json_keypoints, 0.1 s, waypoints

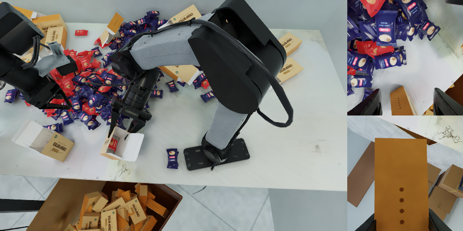R 72 -131 136, -66 58 -48, -33 -79 -51, 40. L 184 0 174, -3 -29 -96, -83 -53 19, 50. Camera -121 -246 599, 43 -7 -90, -18 -98 -1
{"right": {"points": [150.9, -200.9, 193.6, 81.9, -107.0, 151.9, 62.1, -154.8, 120.9]}, "left": {"points": [188.4, 34.1, 288.8, 155.3, -18.8, 180.5, 213.7, 18.2, 167.4]}}

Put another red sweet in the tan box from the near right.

{"right": {"points": [150.1, -201.2, 194.3, 81.4, -107.9, 151.6, 62.4, -154.1, 121.1]}, "left": {"points": [201.8, 54.2, 292.7, 176.1, 2.2, 181.8, 227.2, 49.9, 170.2]}}
